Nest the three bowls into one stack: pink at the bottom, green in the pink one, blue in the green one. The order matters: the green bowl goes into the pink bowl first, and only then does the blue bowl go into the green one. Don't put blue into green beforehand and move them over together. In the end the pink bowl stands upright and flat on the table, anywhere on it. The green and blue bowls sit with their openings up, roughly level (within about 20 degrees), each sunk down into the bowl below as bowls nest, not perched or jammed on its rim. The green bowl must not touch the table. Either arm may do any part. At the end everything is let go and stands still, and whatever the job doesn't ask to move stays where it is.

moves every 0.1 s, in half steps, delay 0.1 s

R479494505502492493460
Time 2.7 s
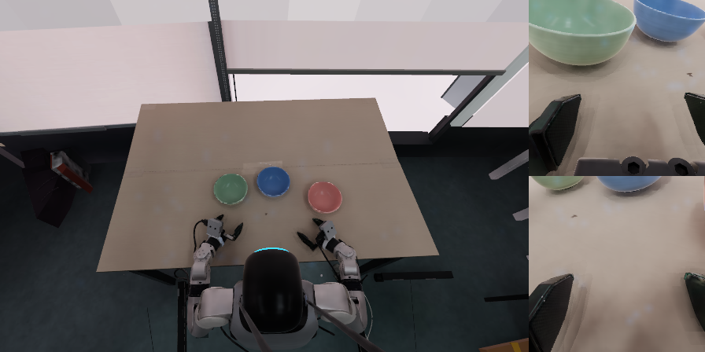C562 R543741324433532567574520565082e571717249 L474738329548530582588481456082e456723245

R459488510503484489460
R436478516508476482472
R424474519509472479491
R436480514506476482500
R435482512506474482500
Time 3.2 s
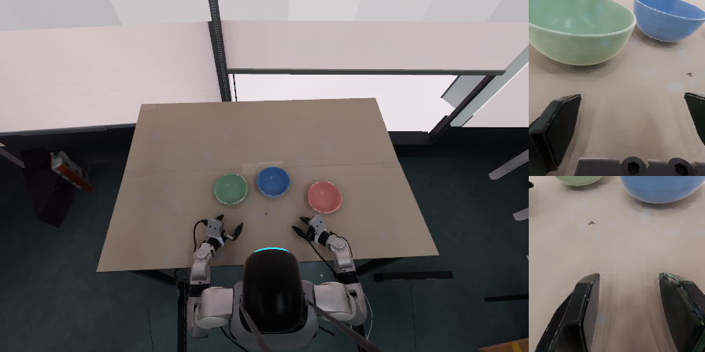C562 R533738327427536558566511575042e571717255 L474738329548530582588481456082e456723245

R431480513505472480500
R437480514508476482500
R437482512505476480500
R432482515507474480500
R439482513508476482500
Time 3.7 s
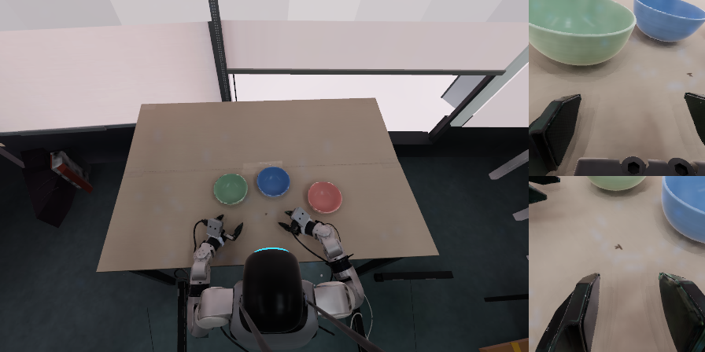C562 R519733330422544545551501586042e570716267 L474738329548530582588481456082e456723245

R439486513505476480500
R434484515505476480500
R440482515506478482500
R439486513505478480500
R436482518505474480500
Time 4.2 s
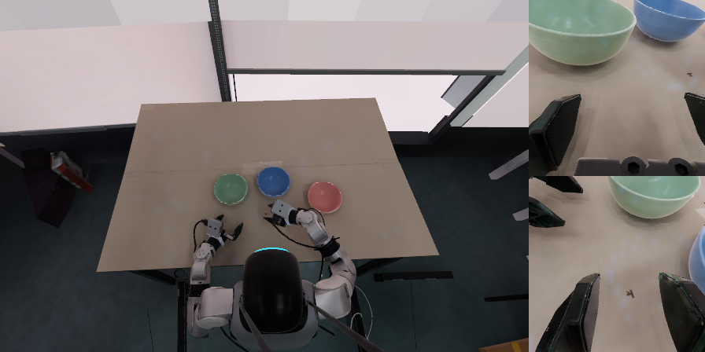C562 R505729333422553533533491594042e565712282 L474738329548530582588481456082e456723245

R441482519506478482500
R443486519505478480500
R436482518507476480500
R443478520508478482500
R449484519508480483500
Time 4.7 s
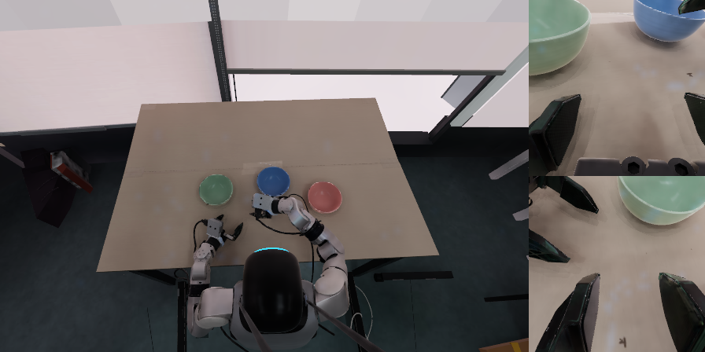C562 R491725336424562520513484598042e555704295 L474738329548530582588481456082e456723245

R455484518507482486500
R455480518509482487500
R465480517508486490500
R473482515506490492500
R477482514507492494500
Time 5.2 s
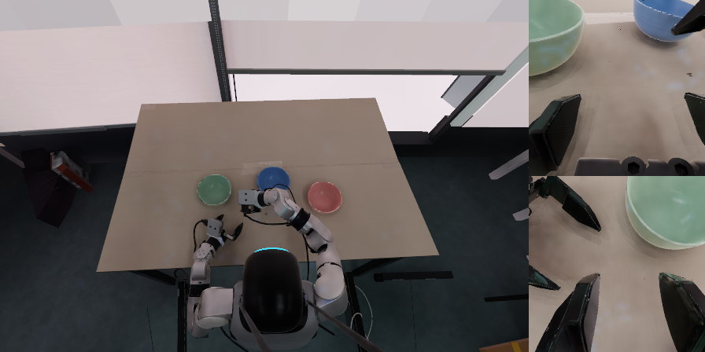C562 R482724338429569512498481598042e546697301 L474738329548530582588481456082e456723245

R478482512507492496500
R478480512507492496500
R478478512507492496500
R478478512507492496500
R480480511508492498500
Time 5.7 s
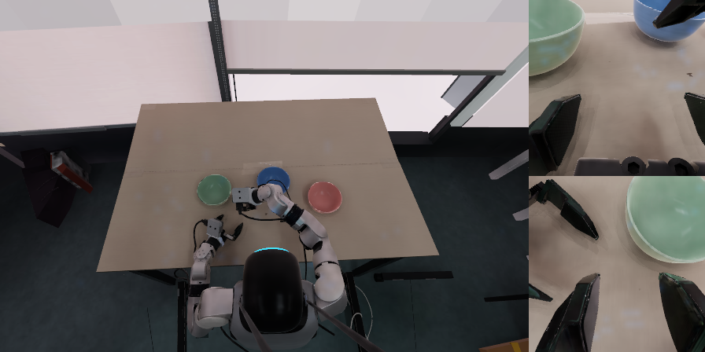C562 R478723339431572509492481598042e541693303 L474738329548530582588481456082e456723245

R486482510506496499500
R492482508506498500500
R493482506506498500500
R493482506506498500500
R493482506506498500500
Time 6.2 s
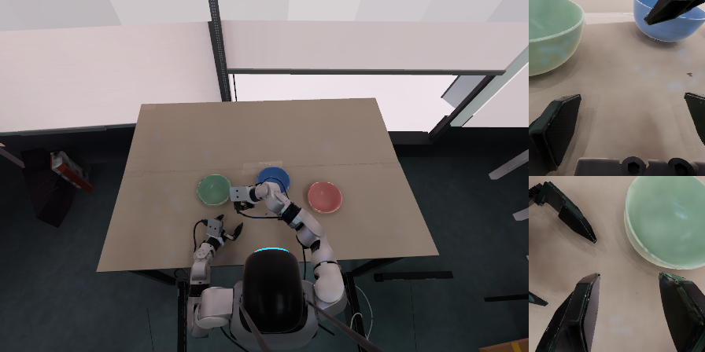C562 R477723340432573508490480598042e539692303 L474738329548530582588481456082e456723245

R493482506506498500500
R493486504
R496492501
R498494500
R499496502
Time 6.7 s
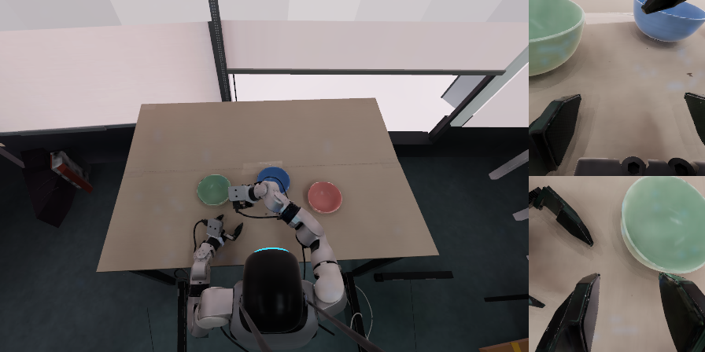C562 R476721340432573509489478597042e538691303 L474738329548530582588481456082e456723245

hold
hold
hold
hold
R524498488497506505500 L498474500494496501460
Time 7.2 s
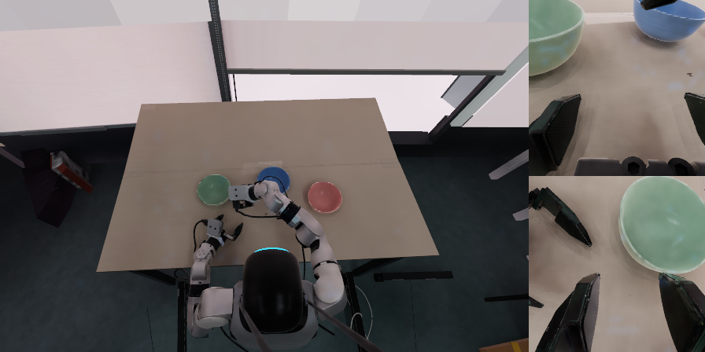C562 R476721341432573510490478597042e539691303 L474738329548530582588481456082e456723246

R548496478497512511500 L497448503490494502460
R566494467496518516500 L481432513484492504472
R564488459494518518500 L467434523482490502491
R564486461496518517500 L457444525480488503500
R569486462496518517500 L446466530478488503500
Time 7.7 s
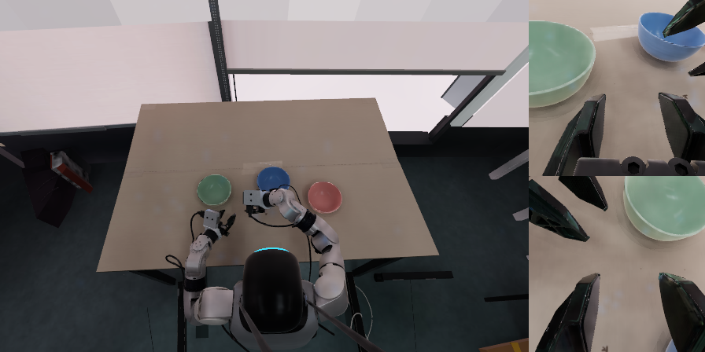C562 R488721336428568516502480598042e552698300 L472726333545536582589479461041e452722254

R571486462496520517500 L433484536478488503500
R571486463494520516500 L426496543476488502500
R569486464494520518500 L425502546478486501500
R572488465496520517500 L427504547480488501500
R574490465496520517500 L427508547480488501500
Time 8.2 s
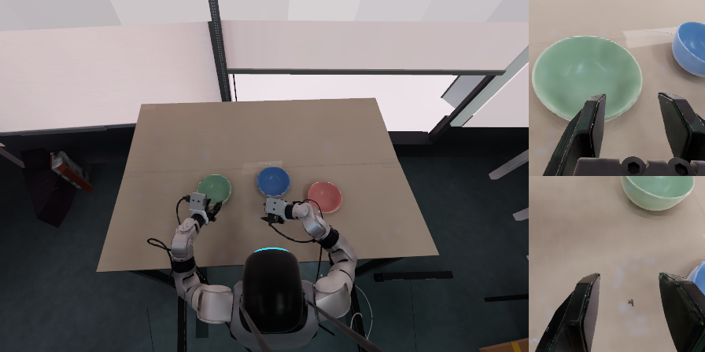C562 R504719329424560525519485597042e566706288 L459721342537549579593477471041e446715269

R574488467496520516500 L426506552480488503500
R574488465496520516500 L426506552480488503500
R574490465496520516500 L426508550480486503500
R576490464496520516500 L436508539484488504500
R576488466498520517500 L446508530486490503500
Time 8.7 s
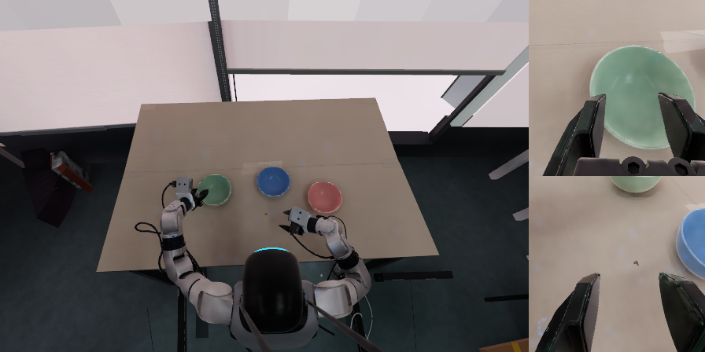C562 R521718321422552535537492593042e576710272 L445722352531559574595475481041e441703279

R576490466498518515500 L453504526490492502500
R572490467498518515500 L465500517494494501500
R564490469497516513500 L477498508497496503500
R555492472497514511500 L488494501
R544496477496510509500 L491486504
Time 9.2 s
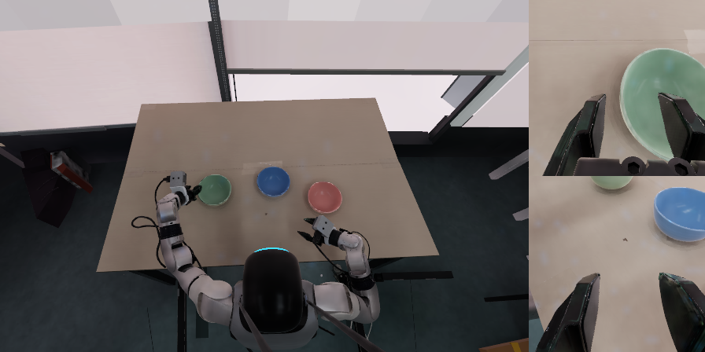C562 R536716315423544546551498586042e578711255 L439724356528565571595474486041e441697284

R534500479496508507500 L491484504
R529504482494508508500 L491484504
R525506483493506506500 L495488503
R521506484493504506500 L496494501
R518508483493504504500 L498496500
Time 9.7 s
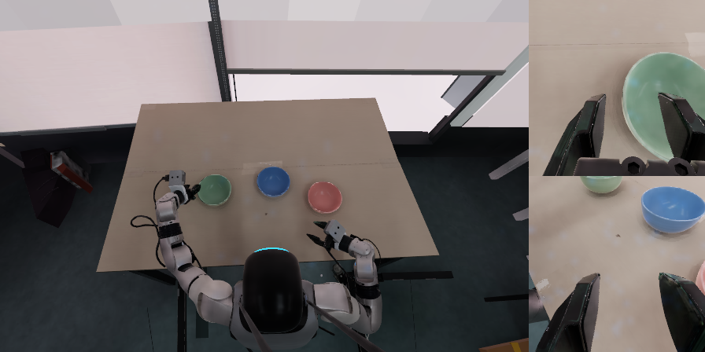C562 R543714313424541551556501583042e578710248 L438723356527564571596475486041e441696284

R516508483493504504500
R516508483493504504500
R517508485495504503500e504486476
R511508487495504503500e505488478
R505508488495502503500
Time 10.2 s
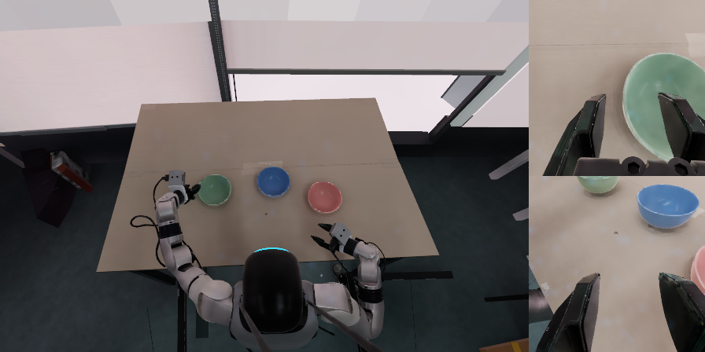C562 R546714311424539552558502582042e578710245 L438723356527564572596475486041e441696284

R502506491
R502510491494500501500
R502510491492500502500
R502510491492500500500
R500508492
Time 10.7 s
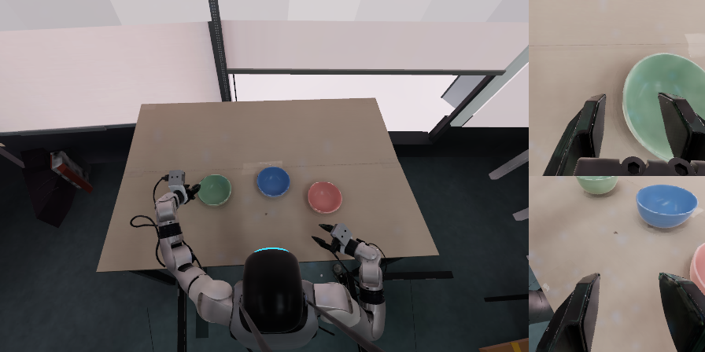C562 R547714311424539552558504581042e578709244 L438723356527564572596475486041e441696284

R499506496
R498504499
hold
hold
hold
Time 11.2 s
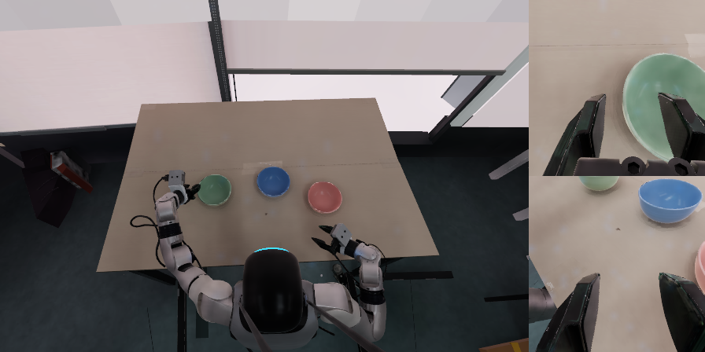C562 R547715310424540552558505581042e578709244 L438723356527564572596475486041e441696285

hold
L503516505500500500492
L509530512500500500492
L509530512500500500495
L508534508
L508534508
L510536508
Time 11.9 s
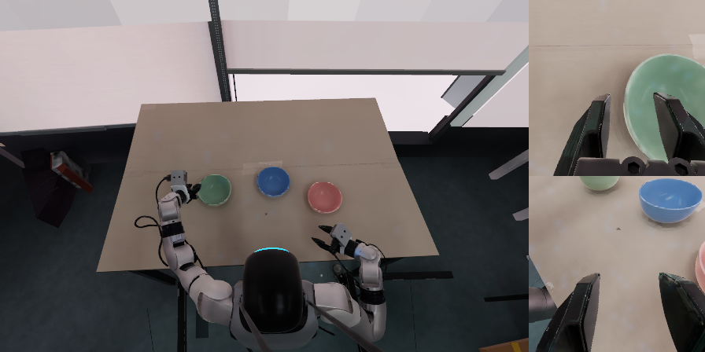C562 R547715310424540551558505581042e578708244 L439727359527563573596475486033e443697286

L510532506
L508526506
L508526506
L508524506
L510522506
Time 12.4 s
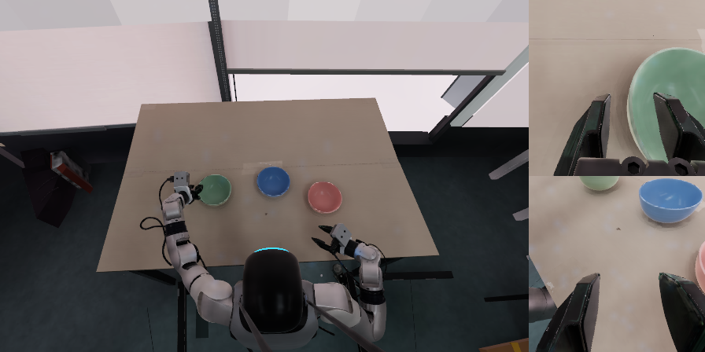C562 R547715310424540551558505581042e578708244 L439731360526564573596475487033e445698287

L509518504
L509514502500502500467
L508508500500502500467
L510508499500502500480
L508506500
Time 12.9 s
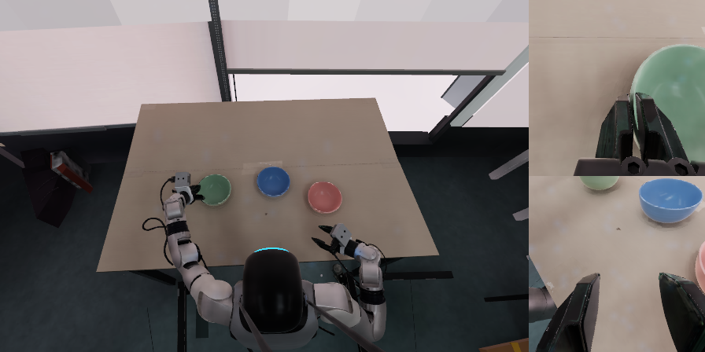C562 R547715310424540551558505581042e578708244 L439733361526564573596476487004e445699287

L508508498
L506508499
L506506499
L503508497
L501506498
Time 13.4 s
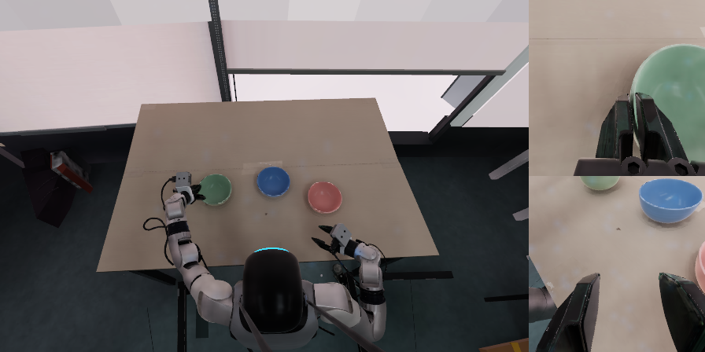C562 R547715310424540551558505581042e578708244 L440733361526563573596476486004e446699287

L501506498
L501506498
L501506498
L501506498
L501504498
L501504498
L501504498
L501504498
L510482499
L519462501
L548432509500504498496
L567402520506506499496
L579402528510508498496
L578426524510506499496
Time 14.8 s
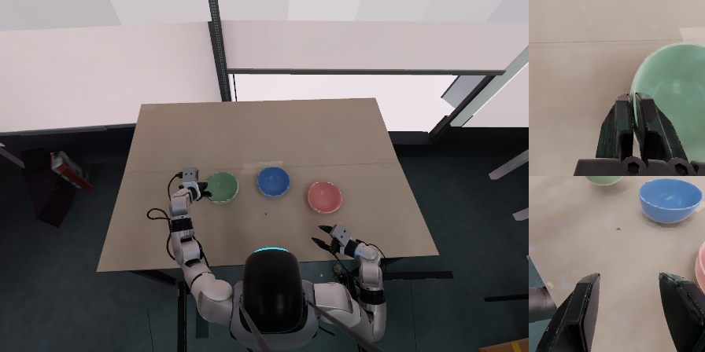C562 R547715310424540551558505581042e578708244 L449726361528567569596476485004e448698290

L574444523508506500496
L574448525510506499496
L574454525510504499496
L576462524510504498496
L576460524510504498496
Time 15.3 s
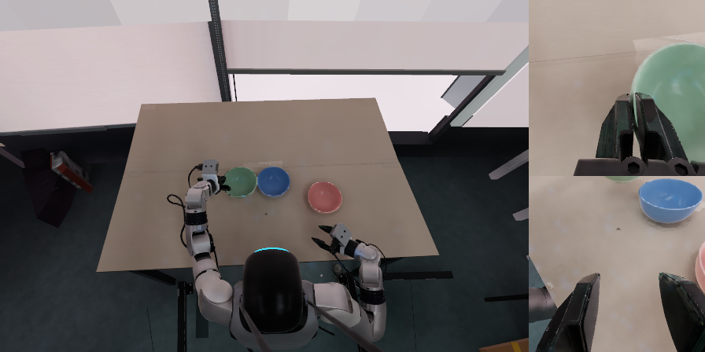C562 R547715310424540551558505581042e578708244 L470721364533568566595475479004e457697296

L574460525510504499496
L575464520510504499496
L574468516508504500496
L574466514510504499496
L576466514510504499496
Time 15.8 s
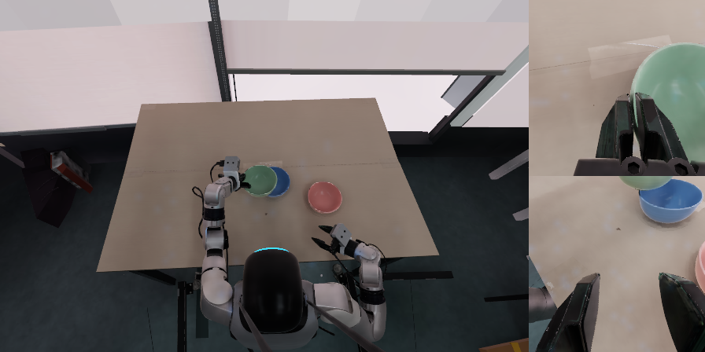C562 R547715310424540551558505581042e578708244 L486719366536568564593475475004e467697299

L577468512510502499496
L577468510510502499496
L576468508510502498496e538486505
L576468506510504498496e534484504
L583468502510506498496
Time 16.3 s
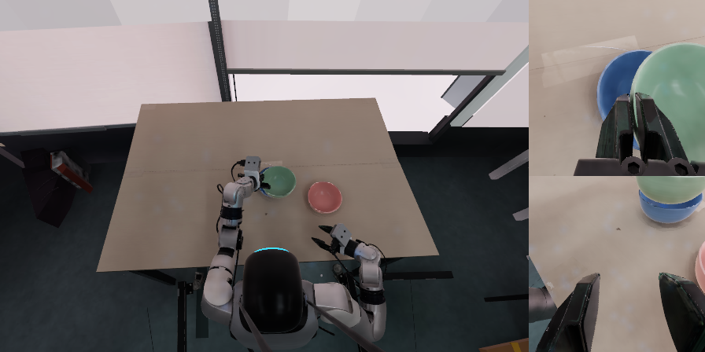C562 R547715310424540551558505581042e578708244 L502718365537568563593475472004e478697300

L593470499510508498496
L582470500510504498496
L568472501510502498496
L556474502510502498496
L545472505510502498496
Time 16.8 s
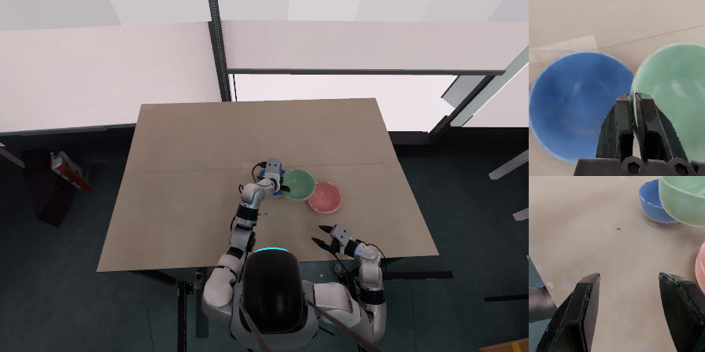C562 R547715310424540551558505581042e578708244 L521718362541568561591475466004e487695299

L535472508510500498496
L531472507510500498496
L527474508510500498496
L525472508510500498496
L521472509510500498496
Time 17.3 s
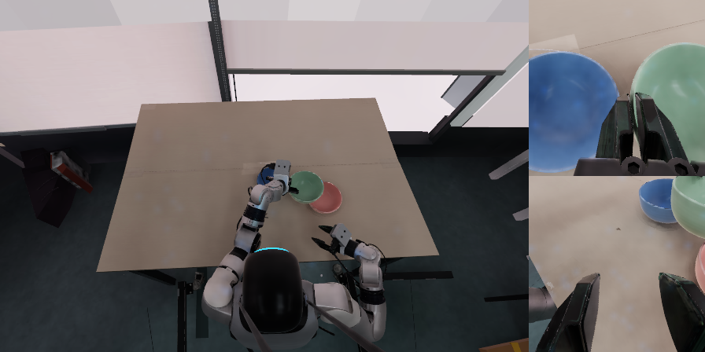C562 R547715310424540551558505581042e578708244 L527718361542568560590475465004e490694298

L520472507510500498496
L520472507510500498496
L519470510510500498496
L515470511510500498496
L509472510510498498496
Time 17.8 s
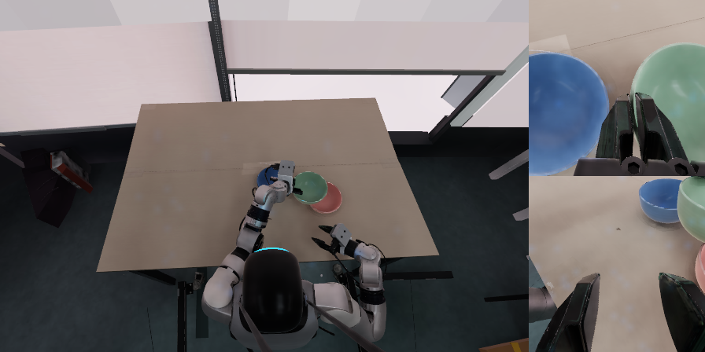C562 R547715310424540551558505581042e578708244 L531718360543568560590475464004e492693298

L505472511510498498496
L505472511510498498496
L505472511509500496496
L505472511509500496496
L504478509507500496496
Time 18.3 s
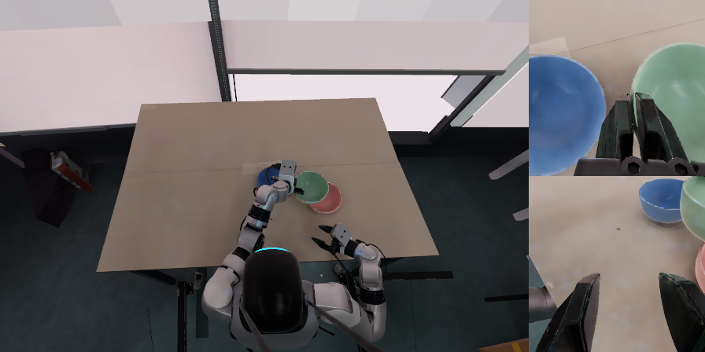C562 R547715310424540551558505581042e579708244 L532717361543567561590475464004e493692298

L500484508506498499496
L499490504
L499496502
hold
hold
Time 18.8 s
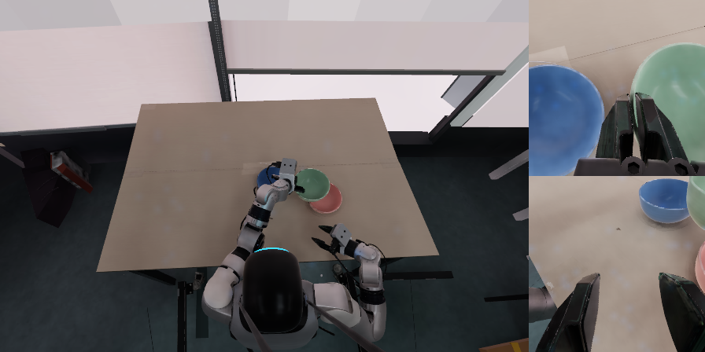C562 R547715310424540551558505581042e579708244 L532714362543565563590475464004e493692298

hold
L525504494
L550506487500496500496
L570520482
L567530481500496500496
L552532487
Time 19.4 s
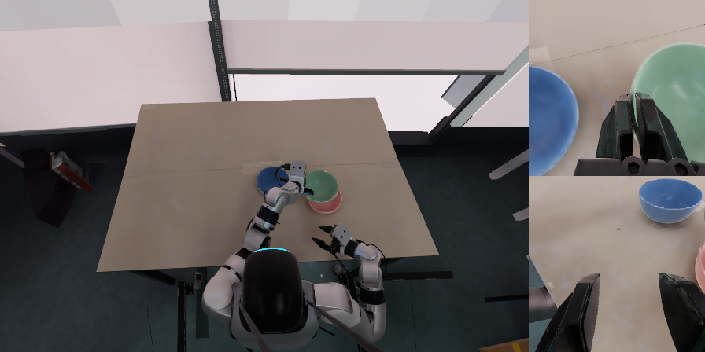C562 R547715310424540551558505581042e579708244 L541715359543564563590475464004e497690296

L531536492
L516540496
L509540496
L507538496
L505528495
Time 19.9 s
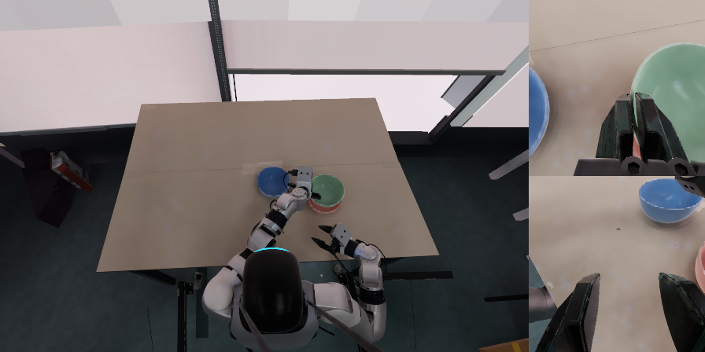C562 R547715310424540551558505581042e579708244 L546721358541564565591476466004e501688295

L505526495
L505518497
L503526495
L503522495
L503524495
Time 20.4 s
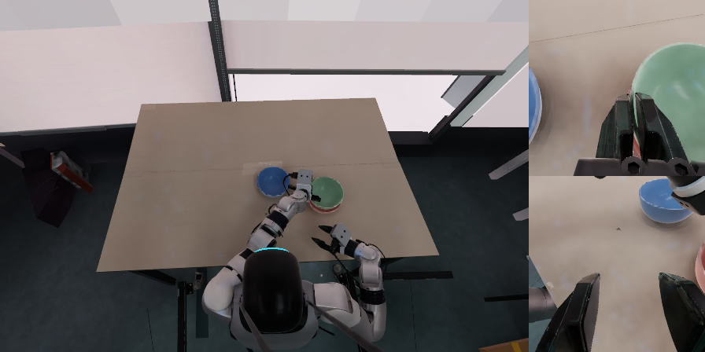C562 R547715310424540551558505581042e579708244 L547726358541564565591475467004e501688295

L503514497500500502521
L501514496499500502521
L501508496498500500516
L501508496
L503506495
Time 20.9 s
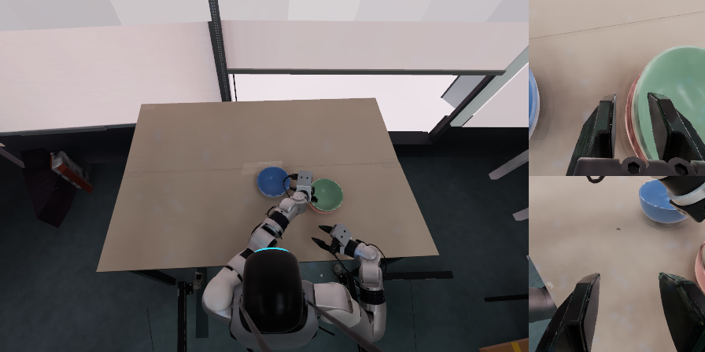C562 R547715310424540551558505581042e579708244 L547727358541564565591476467024e501686295

L501506496
L501506498
L501504498
hold
hold
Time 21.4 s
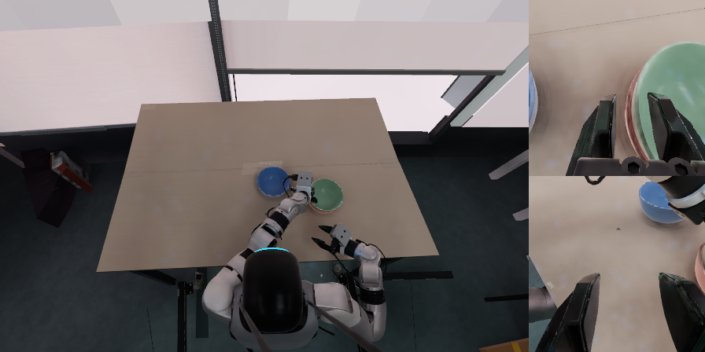C562 R547715310424540551558505581042e579708244 L547728358541565565591476467024e501687295

hold
hold
L496472499
L490444501
L466434504502502500517
L445442510500502502517
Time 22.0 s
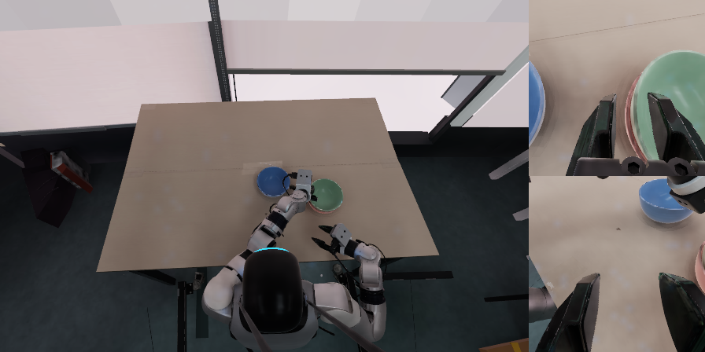C562 R547715310424540551558505581042e579709244 L546721358542564564591475466031e499690295

L429458514500500502510
R490502511501498496500 L429470512
R479502524502496491500 L426486510
R469506531501494489500 L420492512
R478508520498496492500 L450494506
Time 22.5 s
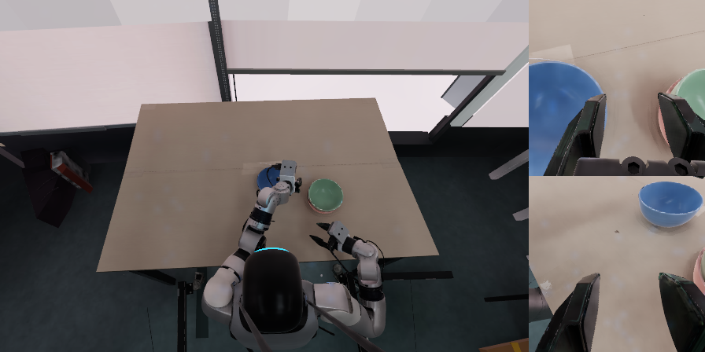C562 R545715313424541551557502582042e579709248 L529716362539564566592477468040e493695297

R470512528499496488500 L451496500503504497500
R461512541500494484500 L440498499509504496500
R447512552501490479500 L420496502514504497500
R465516534497494486500 L452490500512504497500
R468520535494496485500 L456492490514506497500
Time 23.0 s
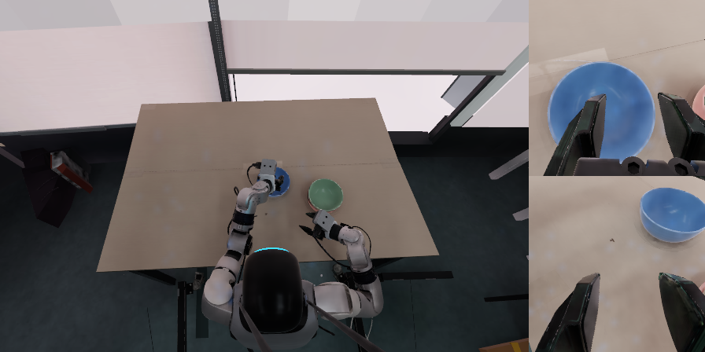C562 R536715321426548547551494586042e580708261 L514715364540560569591477467040e483701297

R463518542498496484500 L446498483515506494500
R452514555501492479500 L427500479519504493500
R470518536496496484500 L455494485513504495500
R468518537496496484500 L458494480515506494500
R462516545498494482500 L448498474515506494500
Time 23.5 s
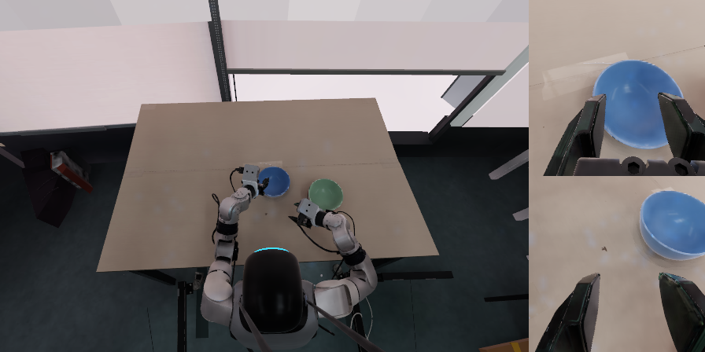C562 R527718330430556543546489588042e578706276 L502715361543552574590478463040e472708293

R451512558501492479500 L426502469519504493500
R469516539500496484500 L457494478515504494500
R470516536500496484500 L455494478516502492500
R469510541502496485500 L454498474515502492500
R464504546502494485500 L443502471515500494500e443518446
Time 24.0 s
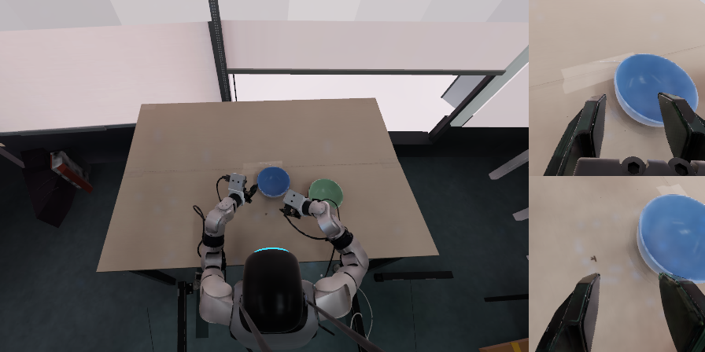C562 R519720339435565540539484591042e572702287 L490717356546543578589480458040e462714285

R470506538501496487500 L455494478515500494500
R477502531501496489500 L467494484511500493500
R480500526504496491500 L473496484509502494500
R485496522504498493500 L470496487507500496500
R485494520505498495500 L472498488505498497500
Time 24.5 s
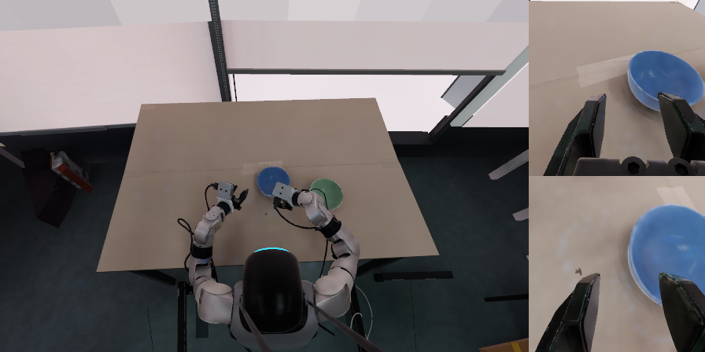C562 R514722345440571537534481592042e566699295 L483717352548535580587481455040e454717277

R486490520505498497500 L475500490505498497500
R485490520505496497500 L475502490
R484488518505496497500 L473502490504496499500
R484488518503496497500 L473500490504496499500
R489488513 L476502494
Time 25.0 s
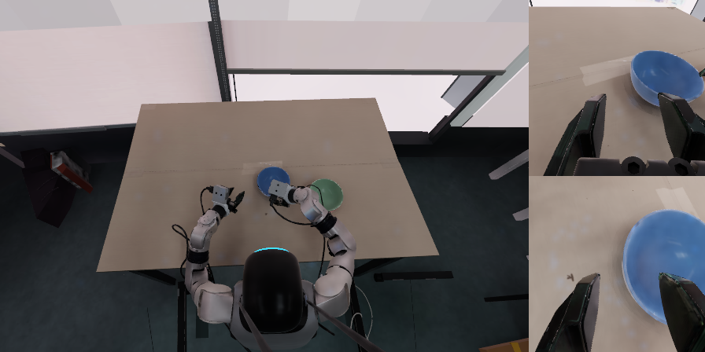C562 R511723348442573537532479592042e563697297 L480717349550531581587481454040e452717273

R490488511 L481500497
R494486508 L485502498
R494484508 L485504498
R494482508506500500500 L485504498
R494484508506500500500 L485504500
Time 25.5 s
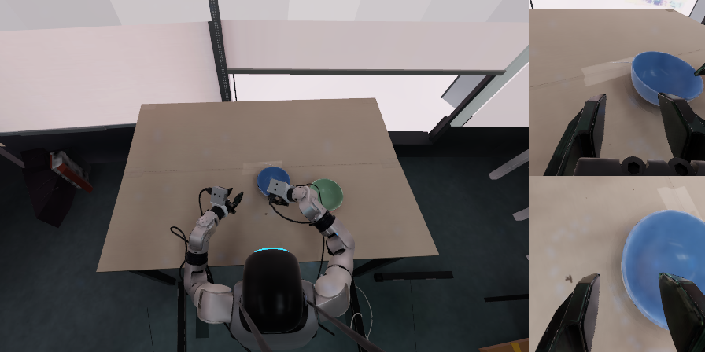C562 R511723349442573536532480593042e562697298 L479717349550530581587481454040e451718272

R495488505 L489502499
R497490503 L494502500
R497492503 L496502499
R499496502
hold
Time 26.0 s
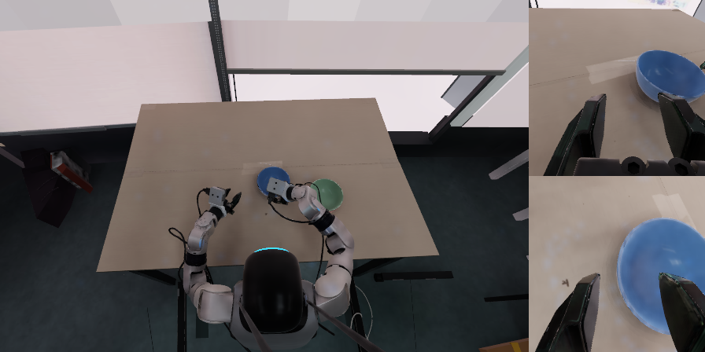C562 R510721349442572537531477592042e561696298 L477717349548530582588481455040e451718271

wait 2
R495516503500500500492
R487530507500500500492
R489528505500500500495
R495534503
R497532503
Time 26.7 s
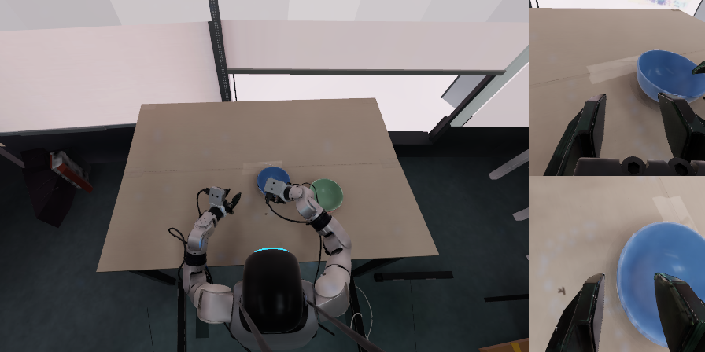C562 R508724351442571538532477592035e559698298 L477717349548531582588481456040e451718271

R492534502
R494530501
R496528501
R498526499
R496526499
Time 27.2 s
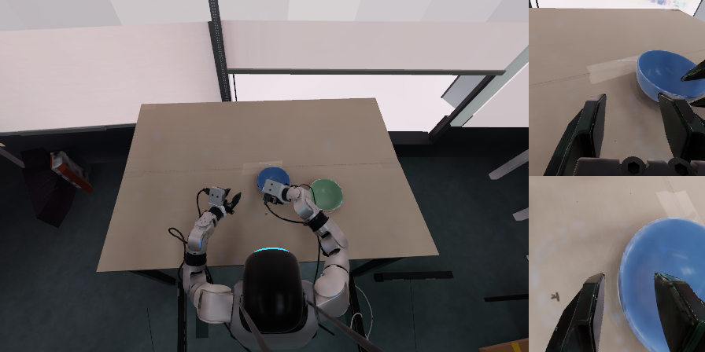C562 R507729352442572539532477592035e558699298 L477717349548530582588481455040e451718271

R496526499
R498522499
R499516496498498499466
R499512494498498499466
R499510494498498499480
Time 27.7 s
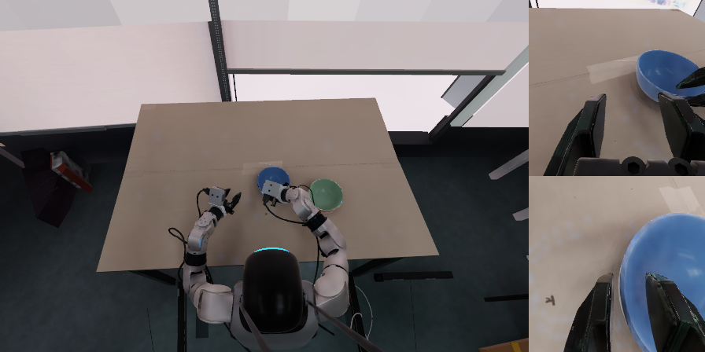C562 R506731353442572539532477592013e557700298 L477717349548530582588481455040e451718271

R499506494
R499506494
R499506494
R499504496
R499504496
R501504498
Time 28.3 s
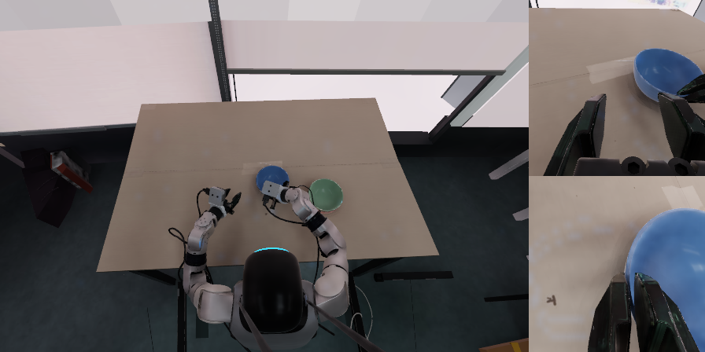C562 R506732352442572538532477592004e557700298 L477717349548530582588481455040e451718271

R501504498
R501504498
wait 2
R506482499498502499497
R512462497498504499497
R537434491498512500497
R553408489503518503497
R566394483505520503497
